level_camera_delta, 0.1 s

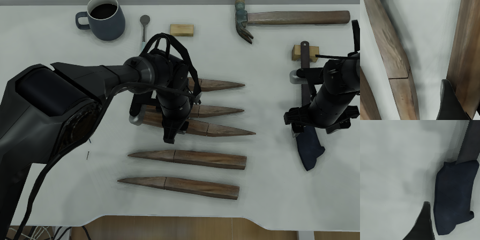R 260 787 329, 0 100 -1, 100 0 9, 69. L -25 794 348, 9 100 -2, 23 0 97, 27. Camera 842, -3 91 41, 100 3 0

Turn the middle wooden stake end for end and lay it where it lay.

R499534506502498499501 L501527499500493499473
